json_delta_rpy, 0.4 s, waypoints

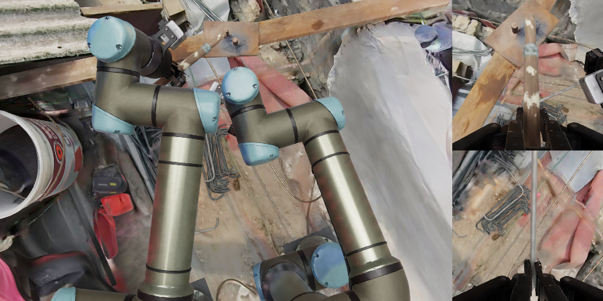R 442 -139 363, 3 -9 -100, 65 -75 8, 6. L 570 -9 530, 9 -31 -95, -95 -31 1, 22. Camera 172 21 1499, 18 -7 -98, -37 -93 0

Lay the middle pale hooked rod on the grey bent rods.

{"right": {"position": {"x": -30.2, "y": 45.6, "z": -145.5}, "rotation": {"roll": 4.2, "pitch": -2.7, "yaw": -21.4}, "grip": 0.00}, "left": {"position": {"x": 0.0, "y": -0.1, "z": 0.0}, "grip": 0.00}}
